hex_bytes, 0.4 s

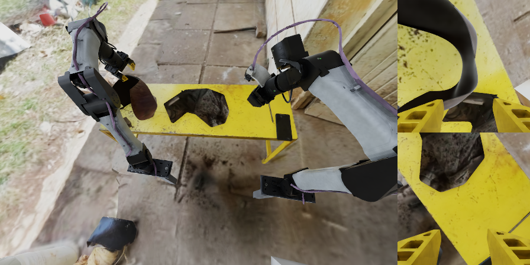R 177 470 380, -34 86 39, 65 -9 75, 45. L -378 491 570, 9 96 26, 56 -27 79, 47. Camera 707, -7 90 44, 100 8 0

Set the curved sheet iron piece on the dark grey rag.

80E7FA80080380B8088558147FF80B7F58087DA7FC
